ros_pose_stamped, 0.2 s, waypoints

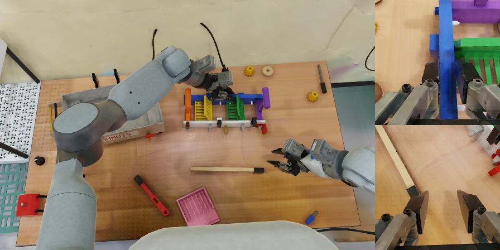R 340 -261 75, 35 46 -82, 84 -55 5, 36. L 580 -169 48, -3 -70 -71, -100 4 0, 16. Camera 101 26 965, 38 -2 -92, -6 -100 0
right_pose: {position: {x: 0.3403, y: -0.2609, z: 0.0750}, orientation: {x: -0.835, y: -0.460, z: -0.277, w: 0.122}}
right_gripper: {position: 0.0358}
left_pose: {position: {x: 0.5797, y: -0.1690, z: 0.0484}, orientation: {x: 0.640, y: -0.668, z: 0.263, w: 0.275}}
left_gripper: {position: 0.0160}

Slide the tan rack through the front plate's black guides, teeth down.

right_pose: {position: {x: 0.3136, y: -0.2661, z: 0.0685}, orientation: {x: -0.729, y: -0.631, z: -0.208, w: 0.165}}
right_gripper: {position: 0.0371}
left_pose: {position: {x: 0.5805, y: -0.1682, z: 0.0484}, orientation: {x: 0.641, y: -0.666, z: 0.267, w: 0.272}}
left_gripper: {position: 0.0000}
